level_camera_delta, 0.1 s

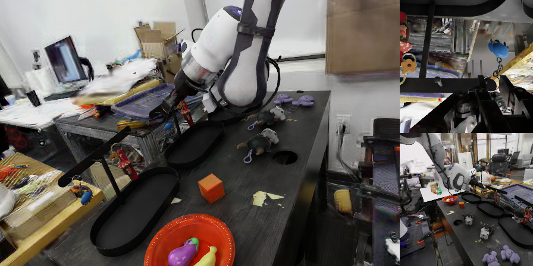R -160 251 667, -69 63 36, -45 1 -89, 23. Camera 449, -11 46 88, 97 22 0

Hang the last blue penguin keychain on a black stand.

R490508509499500499477
